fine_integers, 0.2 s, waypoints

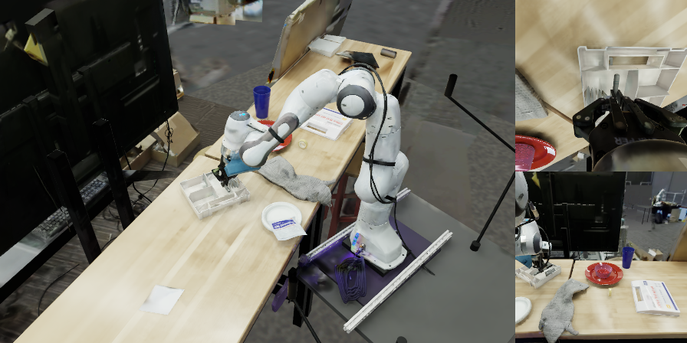R 492 331 53, 17 14 -98, 18 97 17, 11. Camera -609 1066 1231, 59 -49 -65, -64 -77 0
49207,33061,5344,2889,29664,2303,1054

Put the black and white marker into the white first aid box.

49621,33634,3417,2887,29705,2412,0
